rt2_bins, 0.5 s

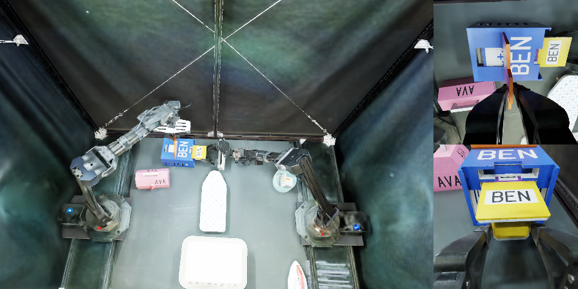R 310 58 33, 4 98 -20, 100 -4 0, 44. L 311 178 197, 4 -2 -100, 0 -100 2, 4. Camera -220 6 1255, 43 -1 -90, 2 -100 2

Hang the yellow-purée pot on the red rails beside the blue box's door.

0 128 131 128 128 128 128 134 128 128 128 128 128 128 255
